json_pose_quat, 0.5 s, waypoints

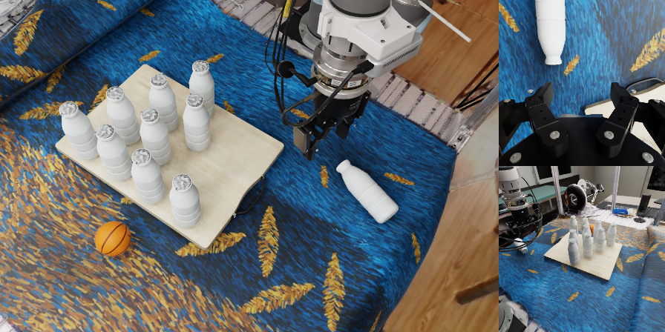R 348 192 124, 3 10 -99, 97 -26 1, 76. Camera 783 312 765, -42 -27 -87, -62 79 6
{"arm": {"position": [0.348, 0.192, 0.124], "rotation": [0.029, -0.791, -0.609, -0.043], "gripper": 0.076}}

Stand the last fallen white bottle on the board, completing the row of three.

{"arm": {"position": [0.313, 0.264, 0.087], "rotation": [0.188, -0.757, -0.572, -0.255]}}
